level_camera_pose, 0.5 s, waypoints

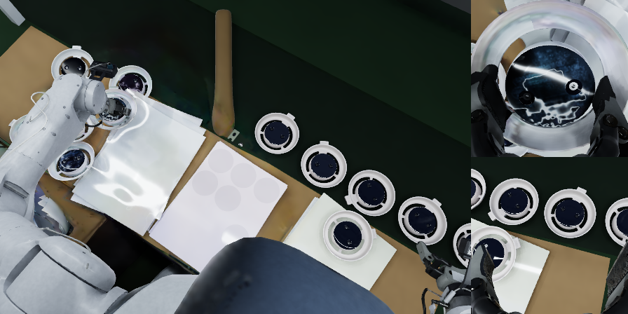R 498 824 33, 24 59 77, 95 1 -31, 121. L -380 948 459, -4 95 30, 98 9 -15, 88. Camera 1064, 0 95 31, 100 0 0
R625706258524559577595501469121 L405737365496595530598509485088

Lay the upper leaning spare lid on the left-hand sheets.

L433742353504592539599502487050
